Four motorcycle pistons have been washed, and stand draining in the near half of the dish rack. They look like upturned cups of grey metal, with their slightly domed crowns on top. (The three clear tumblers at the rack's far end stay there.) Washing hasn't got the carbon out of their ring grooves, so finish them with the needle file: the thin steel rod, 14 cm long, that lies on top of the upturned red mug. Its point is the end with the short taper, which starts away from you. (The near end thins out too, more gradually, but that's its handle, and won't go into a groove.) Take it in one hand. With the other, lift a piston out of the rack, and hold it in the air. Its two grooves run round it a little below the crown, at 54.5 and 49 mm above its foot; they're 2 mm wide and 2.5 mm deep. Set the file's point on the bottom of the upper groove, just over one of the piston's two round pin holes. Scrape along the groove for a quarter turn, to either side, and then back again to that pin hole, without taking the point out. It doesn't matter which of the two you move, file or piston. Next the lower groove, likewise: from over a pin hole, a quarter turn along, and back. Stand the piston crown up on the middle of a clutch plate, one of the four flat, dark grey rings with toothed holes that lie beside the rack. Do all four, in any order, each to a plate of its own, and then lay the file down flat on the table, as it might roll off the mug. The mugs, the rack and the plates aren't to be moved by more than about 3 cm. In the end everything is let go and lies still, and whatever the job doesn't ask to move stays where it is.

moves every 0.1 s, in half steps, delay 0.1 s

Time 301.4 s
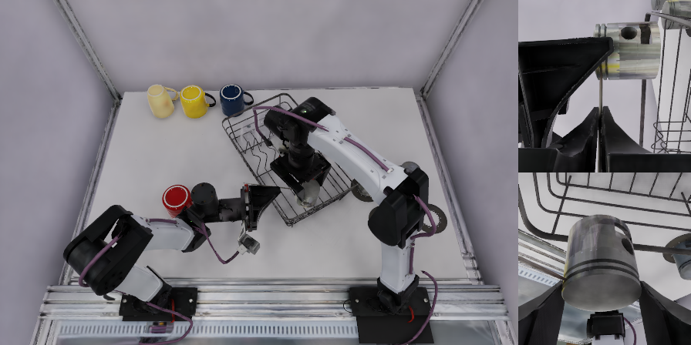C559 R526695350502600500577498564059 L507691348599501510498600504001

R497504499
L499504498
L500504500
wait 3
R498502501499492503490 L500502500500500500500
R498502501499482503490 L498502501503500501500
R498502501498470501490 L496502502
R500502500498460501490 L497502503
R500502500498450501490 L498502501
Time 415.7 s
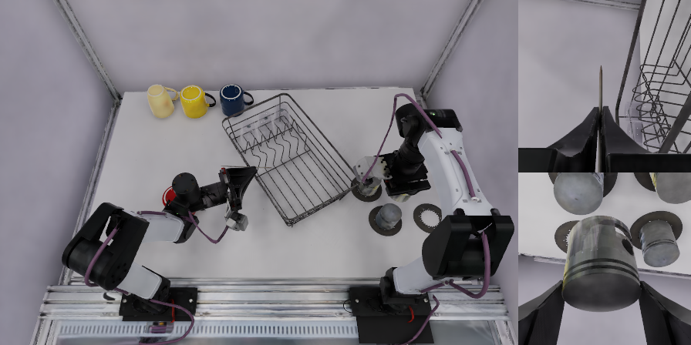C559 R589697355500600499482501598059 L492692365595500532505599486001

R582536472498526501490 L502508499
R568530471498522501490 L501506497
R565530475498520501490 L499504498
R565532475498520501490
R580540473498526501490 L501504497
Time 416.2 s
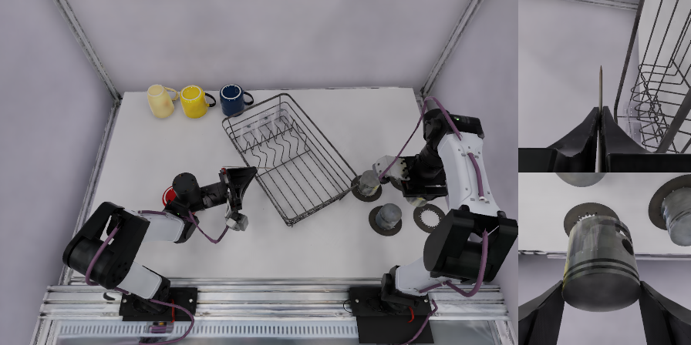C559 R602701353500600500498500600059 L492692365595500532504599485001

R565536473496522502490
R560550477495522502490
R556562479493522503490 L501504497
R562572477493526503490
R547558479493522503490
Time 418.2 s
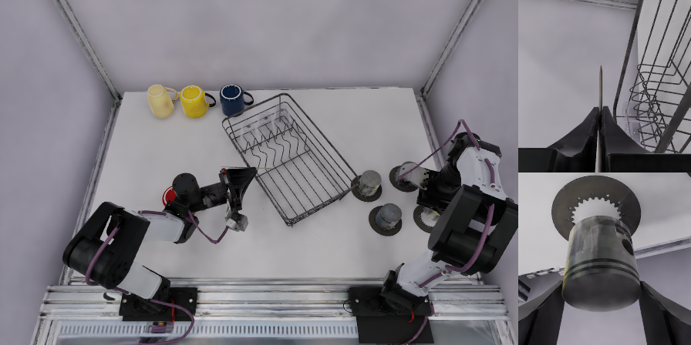C559 R620720350501600502531498595059 L492693365595501532504599485001

R494526476493504503490
R496520477493504503490
R500510485495502502490
R503504492
R502502495
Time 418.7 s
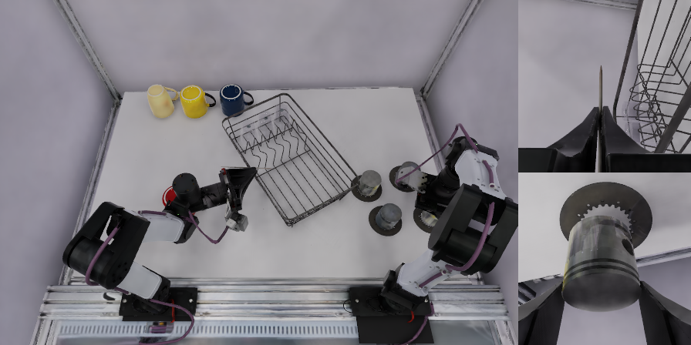C559 R620723348500600500532500595059 L492693365595501532504599485001

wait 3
R498510501
R497518503
R496522506
R498516510
R499512513
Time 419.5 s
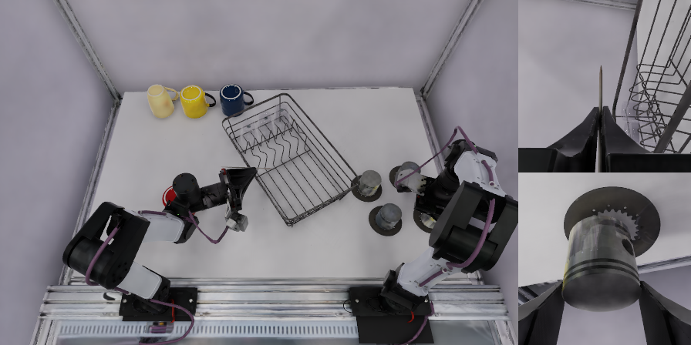C559 R619725347499600497533503594059 L492693365595501532504599485001

R499512513
R497512512
R498514510
R498514510
R498510510
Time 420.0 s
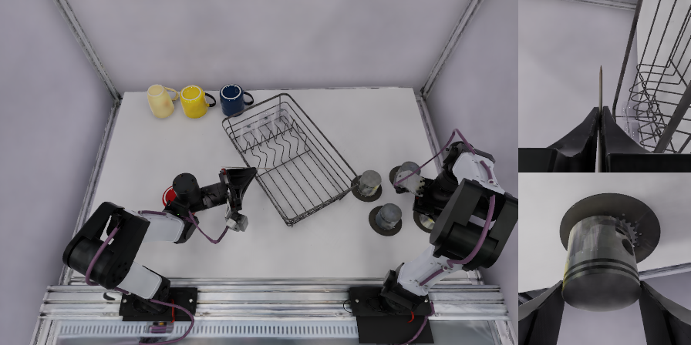C559 R620728347499600498533503594059 L492693365595501532504599485001

R498506510
R497504508
R497504508
R496504506
R496504506
R498504505
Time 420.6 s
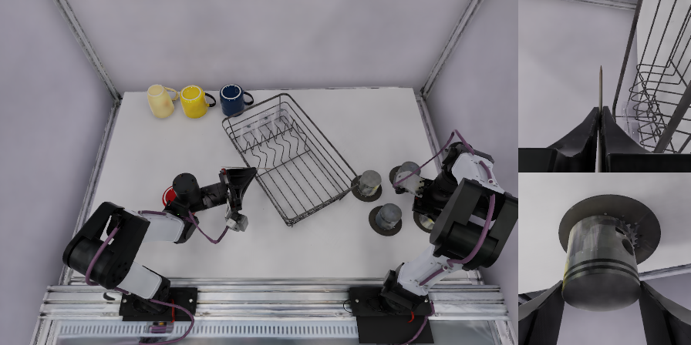C559 R620729347499600498533502594059 L492693365595501532504599484001

R498504505
R498504505
R498504505
R498504505503500501518
R497504503503500501518
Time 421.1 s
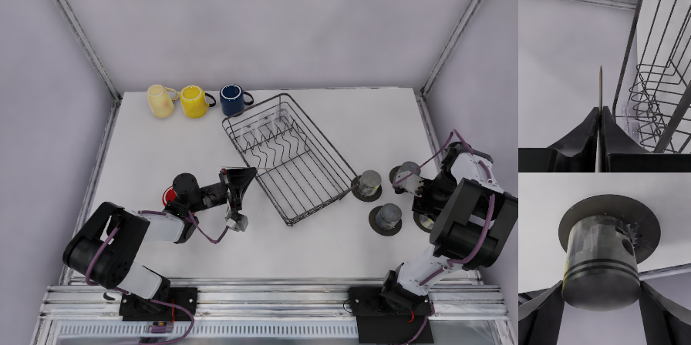C559 R620729348500600498533502594059 L492693365595501532504599484001

R497504503503500501517
hold
R497494499
R497494497
R498494496
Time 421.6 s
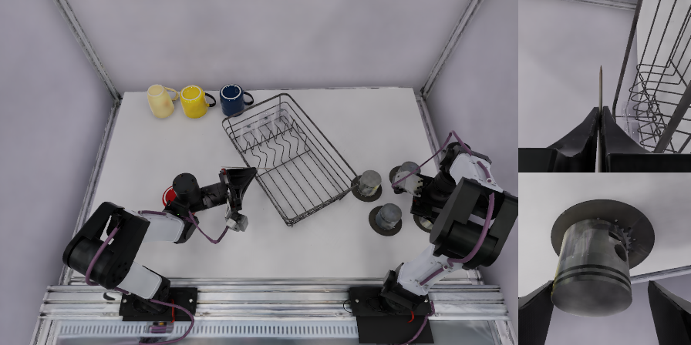C559 R620730349501600500533500594076 L492693365595501532504599484001

R498464496 L476502520491492500500
R498436496 L451504537482482499500
R502414499 L436506548478476499500
R504394505504500498505 L424500556477472497500
R502386499504500498505 L425498558476472495500
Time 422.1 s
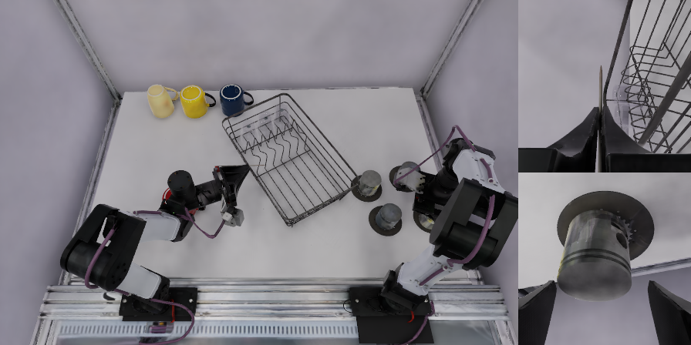C559 R620724349499600498533502594077 L486695369592504539505597477001

R497394493 L430498558476474495500
R494394487498500501506 L427494562476472495500
R493394485498500501506 L427486566476472495500
R495398485 L429484563479472496500
R494426483 L425484562479470496500
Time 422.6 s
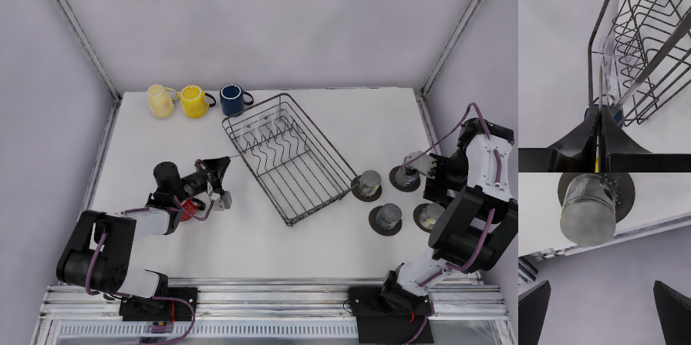C559 R621707351500600500533500594086 L471698379584511553512592462002

R492456482 L423490559476470495500
R492478482 L424490556478472495500
R495480489 L417486550479470492500
R499480494 L413484541481470491500
R501480497 L414486534481470491500
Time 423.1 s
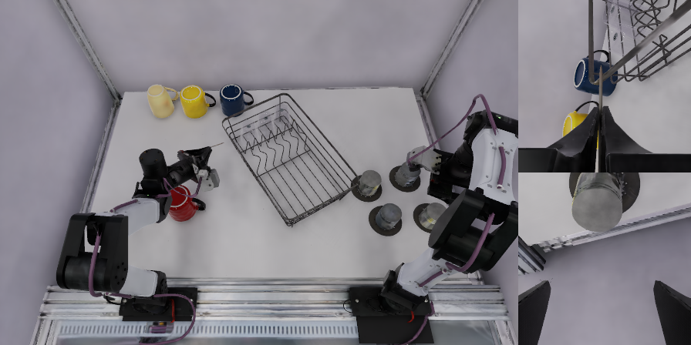C559 R620702349499600498533502594086 L457699388573518565522584451002

R502480499 L411480531482470489500
R501482502 L411474531483468488500
R500488500 L415472530486470489500
R500496500 L410472530483470488500
L408472529483470488500
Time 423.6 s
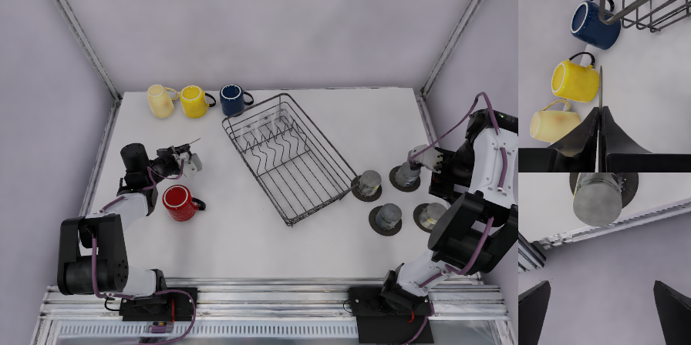C559 R620699349500600499533501594086 L441701393561525576538575445002

L410472530484470490500
L409476528483470488499
L410484525481468487500
L414488523482470489500
L411492516480464485500
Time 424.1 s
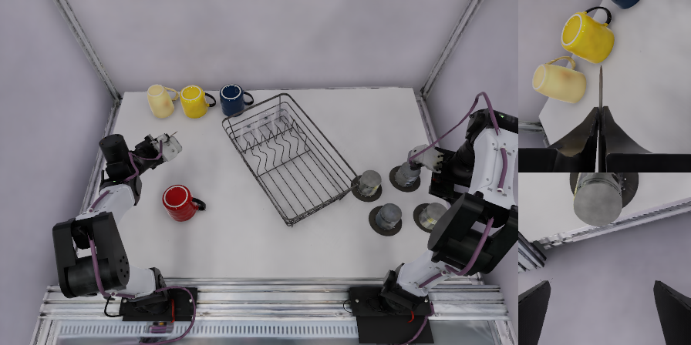C559 R620699349500600500533501594086 L424698397547530583553565446002

L408494511480460480500
L403494504482456475500
L398490502483452472499
L400488501485450472500
L400486501485450472500
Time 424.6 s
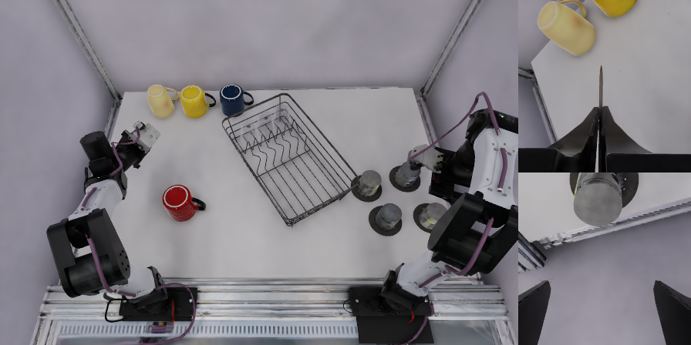C559 R620699349500600500533501594086 L408700396530536588573551455002

L401484503485450472500
L400486501485450472499
L418500502489448472500
L437516502493448470500
L461532502499448470499
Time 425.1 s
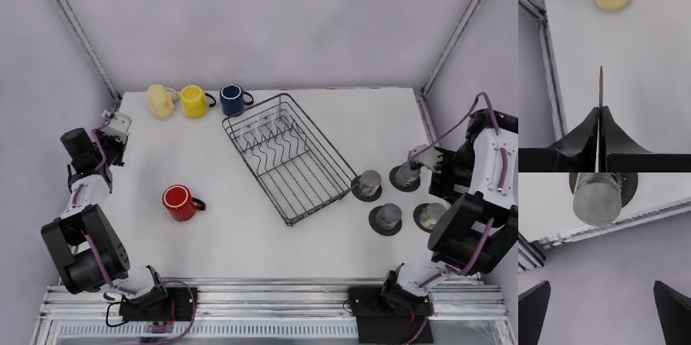C559 R620699349500600500533500594086 L392701395509542590591533476002

L472542506504446470500
L481548506509446472500
L482542515512446473499
L480532518517444475500
L475526518520442476499
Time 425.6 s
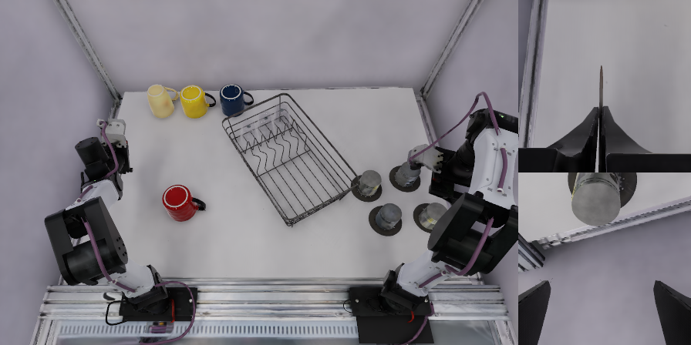C559 R620699349500600500533500594086 L390714392490548587599513504002

L477536517520448480500
L477548517519456485499
L477534517518468492500
L480530518517480499500
L480514520519488503499
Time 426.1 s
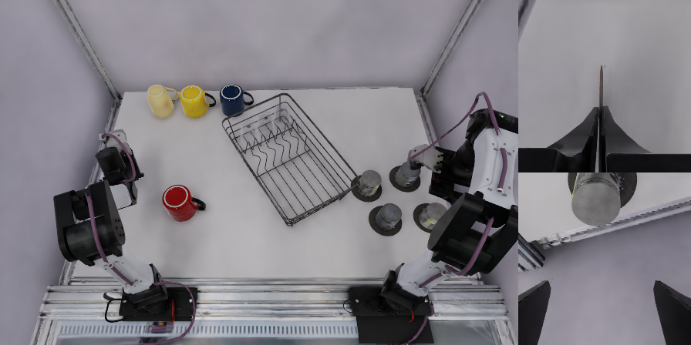C559 R620699349500600500533500594086 L390729392475550583596500529002

L484510523520494506500
L487512519516496506499
L489504520516498506499
L489494520516498506499
L489492520516500506500
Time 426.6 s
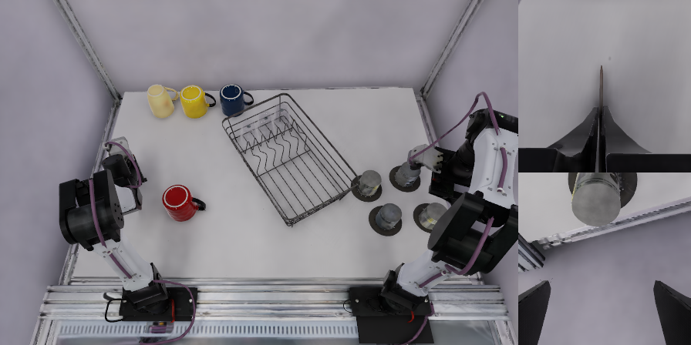C559 R620699349500600500533500594086 L389736392472549583595499532002

L492494517514500507499
L492494517511500506500
L495496513510500507500
L494502511507500506499
L495506509506500504499
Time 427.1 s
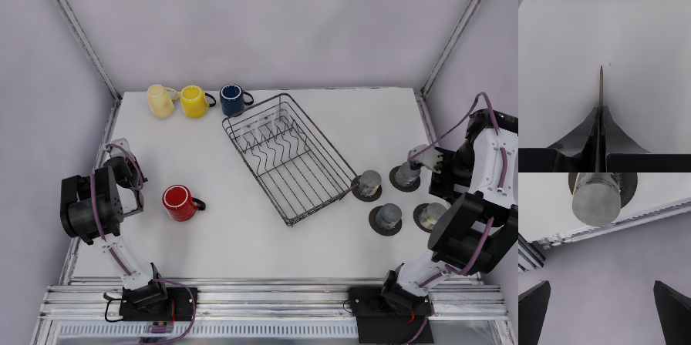C559 R620699349500600500533500594086 L388737393472545584595498532002

L494504507504500505499
L495504504
L498504501
L498504501
L498504501
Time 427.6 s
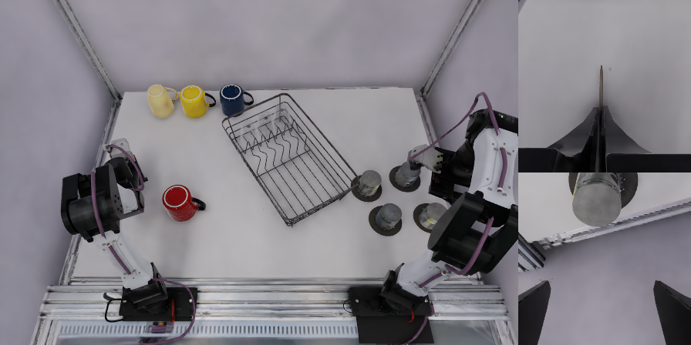C559 R620699349500600500533500594086 L388738394471544585595498532002

L496504502
L496504500
L497504499
L499504498
L499504498
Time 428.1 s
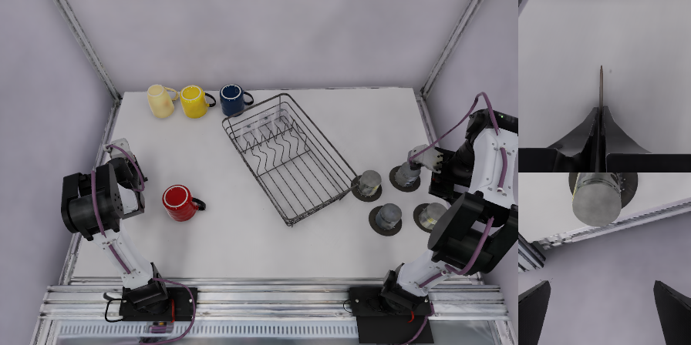C559 R620699349500600500533500594086 L388738395471542586595499533002

L499504498
L499504498
L499504498
L499504498
hold
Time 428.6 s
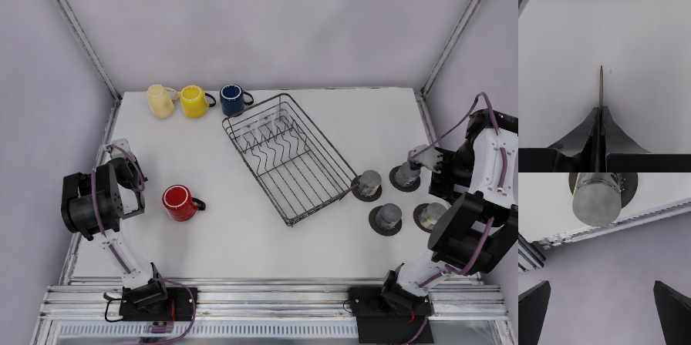C559 R620699349500600500533500594086 L388738395471542586595499532002

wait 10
L501502497499500498521
L501502497499500498521
L502502499499500498518
L506502499
L506502499
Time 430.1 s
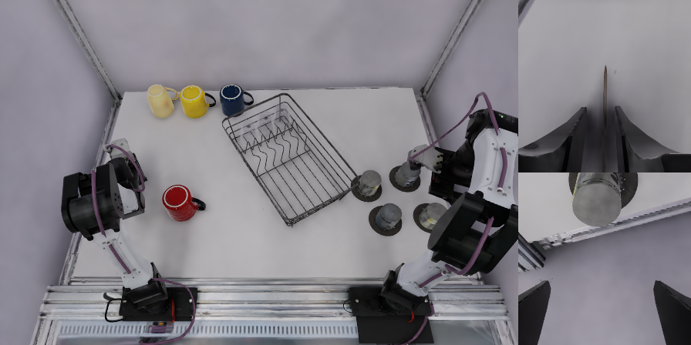C559 R620699349500600500533500594086 L387738395469542585594500534021

L504502500
L504502500
L506484499
L505466498
L508428490499502498507
L510390484502502499507
L510350482507502501511
L506324484512500503507
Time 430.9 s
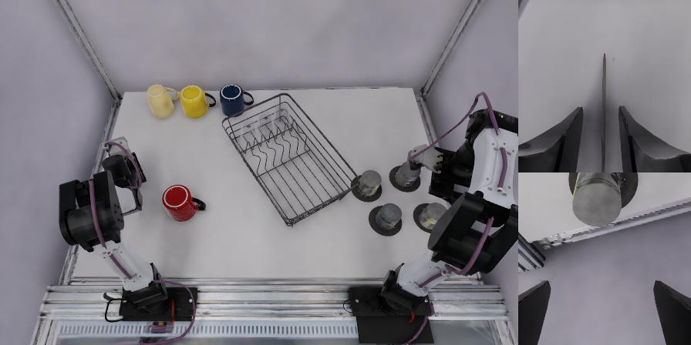C559 R620699349500600500533500594086 L388733391471548583594500533029

L504366494512500503505
L501412506510500502500
L498456510507500501500
L495470513507500501500
L492456521515500504500
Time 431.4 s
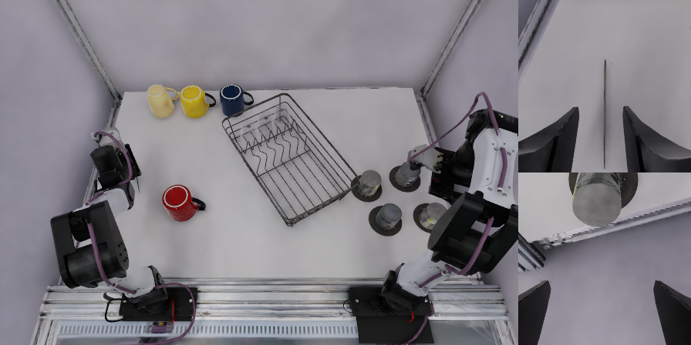C559 R620699349500600500533500594086 L390719387471549582594500533034

L492448526518500505500
L492448526520500506500
L491450524518500505500
L495462518515500504500
L497470512512500503500
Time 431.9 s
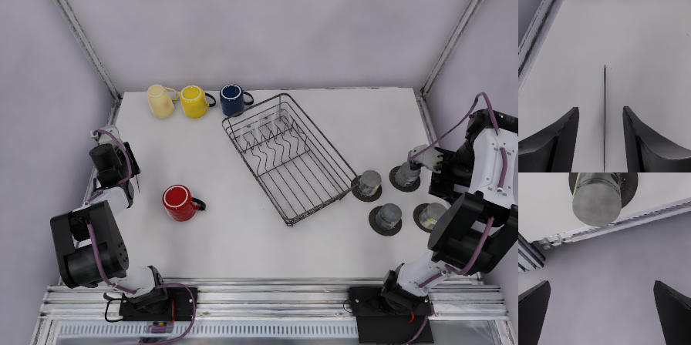C559 R620699349500600500533500594086 L390716388471547583594500533034

L499478507508500503500
L499488503
L499496498
hold
L499504498
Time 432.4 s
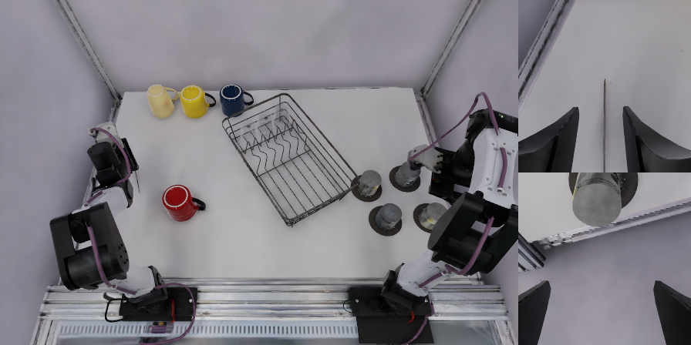C559 R620699349500600500533500594086 L389713390470542586594500533034

L501504497
L501504497
L499504498
L499504498
L501504497
L501504497
L499504498
L498504496
L498504496
L501504497
R498530496 L501504497
R498558495 L501504497
R496572495
R500572504507500497494
R506562513512500492494
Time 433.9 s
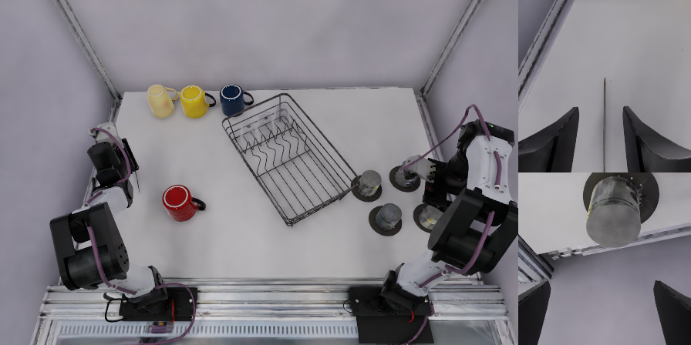C559 R618709346497600494533507594085 L389713390470543585594500533034

R507558515512500492495
R508536518514500492500
R510526522515500493500
R509522520513500494500
R507524515511500495500
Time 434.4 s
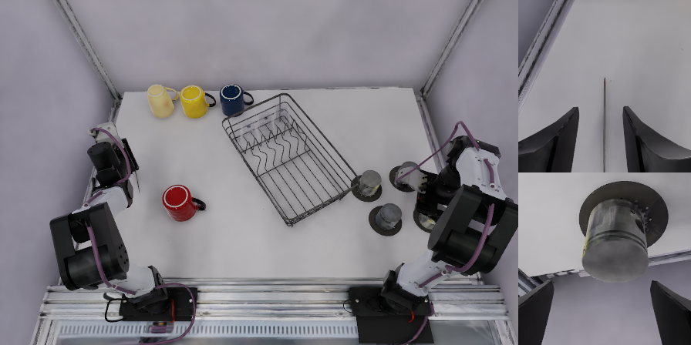C559 R618721345498600495533506594080 L389713390470543585594500533034

R506522513509500496500
R506516513507500497500
R506512513507500497500
R505514511505500498500
R503518507
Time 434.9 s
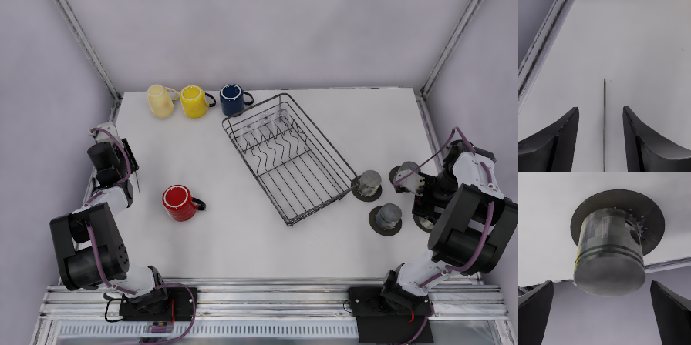C559 R618725346499600498533503594080 L389713390470543585594500533034

R503518507
R503516507
R503512507
R503506507
R502504505
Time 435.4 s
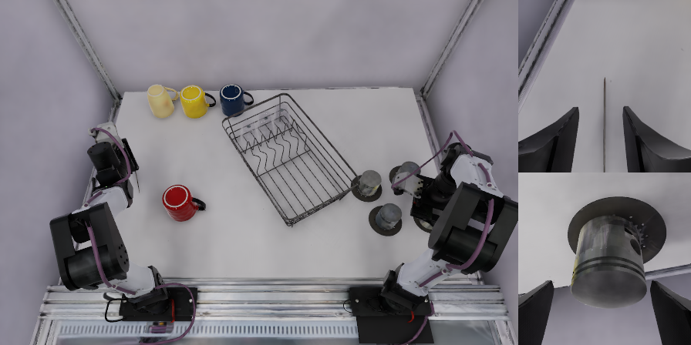C559 R618728346499600498533502594080 L389713390470543585594500533034

R502502504
R502502504
R500502504
R500502504
hold
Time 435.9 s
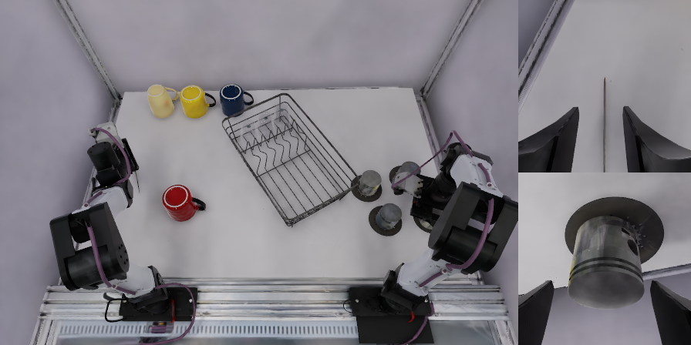C559 R618728347499600499533501594080 L389713390470543585594500533034

hold
hold
R500500500500500500460
R500500500500500500460
R500500500500500500460
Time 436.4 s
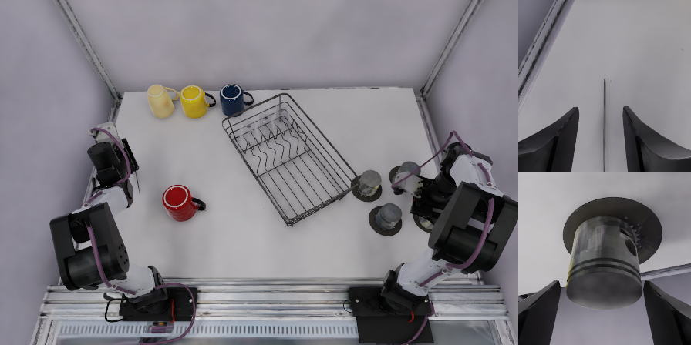C559 R619728347500600499533501594064 L389713390470543585594500533034

R499500498500500500460
R499500498500500500460
R499500498500500500460
R499494498
R499490498
R501486502
R504484505
R506486508
R509486511
R509488511
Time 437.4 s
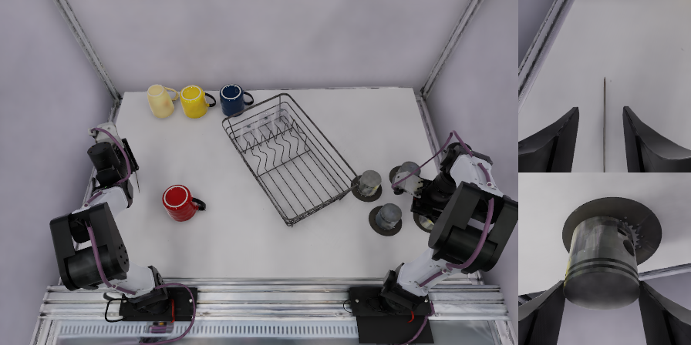C559 R619728347500600499533501594059 L389713390470543585594500533034

R509490511
R508492512
R507496510
R508498512
R507502510
R507502510
R507502510
R509502509
R507502510
R506502508
R506500508
R506500508
R506502508
R506502508502500499518
R506502508502500499518
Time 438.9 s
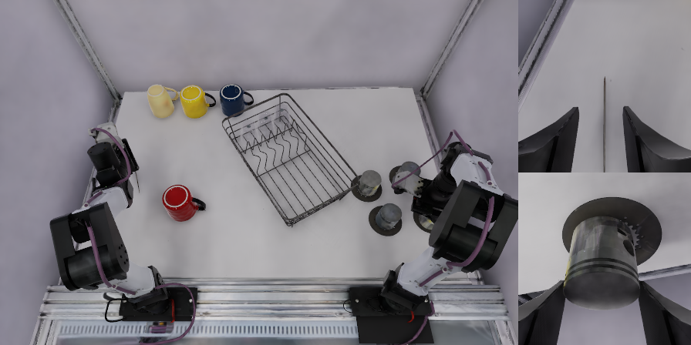C559 R619728347499600498533502594059 L389713390470543585594500533034

R506502508500500500517
R505496506
R504492505
R505488506
R503488507
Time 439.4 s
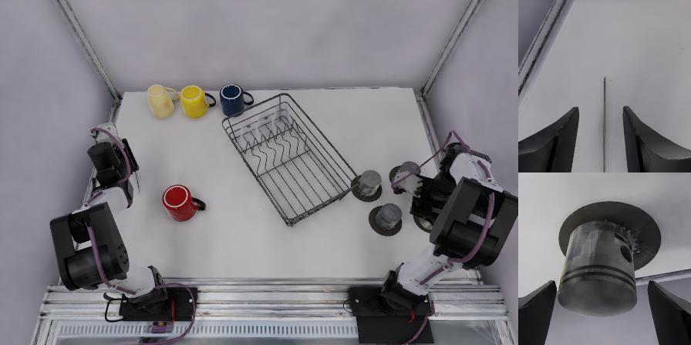C559 R619730348499600498533503594076 L389713390470543585594500533034

R503456507
R502424504
R499398498502500499505
R496386491500500500505
R492382482498500501509
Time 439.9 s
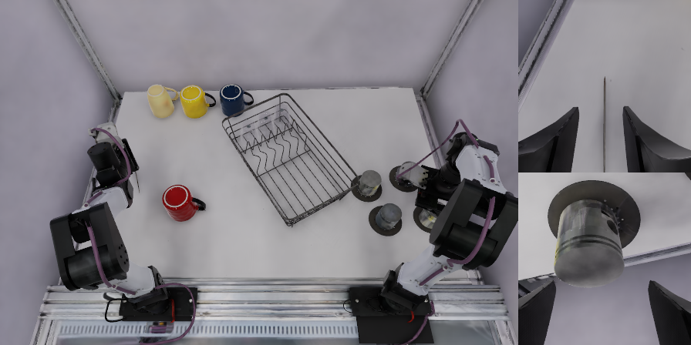C559 R621720351501600501533499594079 L389713390470543585594500533034

R487386475495500502506
R485424472491500504505
R484458470492500506500
R486486469492500506500
R487494475493500503500
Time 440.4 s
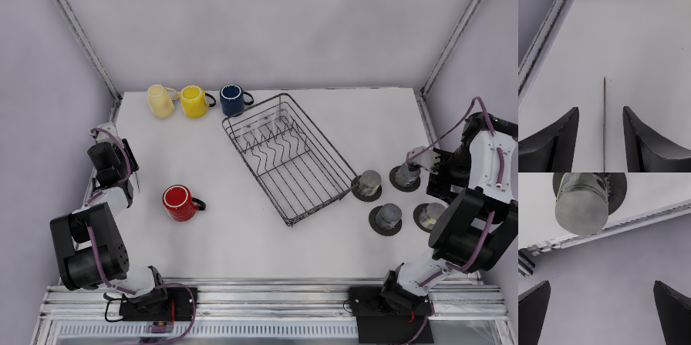C559 R621704351501600501533499594086 L389713390470543585594500533034

R491492484
R492492486
R495492489
R497494493
R498496496
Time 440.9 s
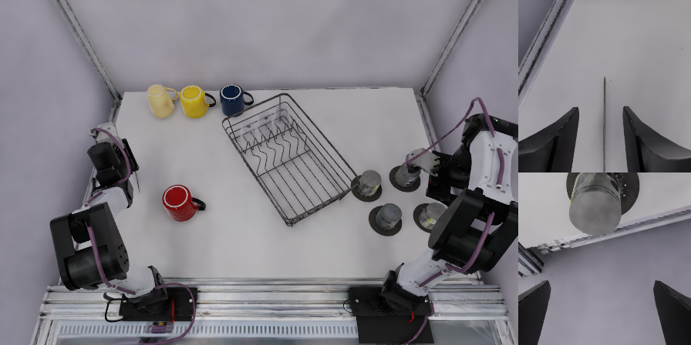C559 R620704349500600499533501594086 L389713390470543585594500533034

hold
hold
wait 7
R497532497500500500495
R495562494500500500495
R492588493
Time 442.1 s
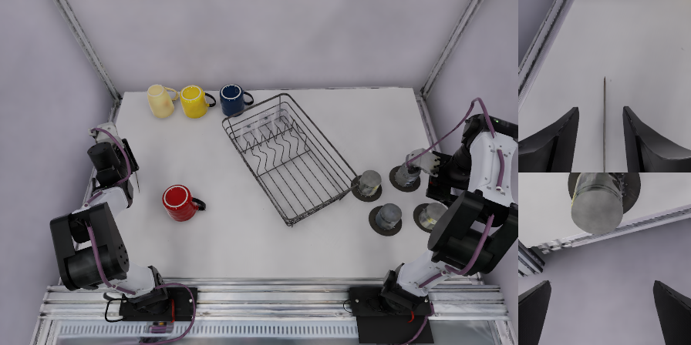C559 R619705348499600498533502594083 L389713390470543585594500533034

R498568501
R504554514509500496500
R508544518513500494500
R505548515509500496500
R503544512507500497500
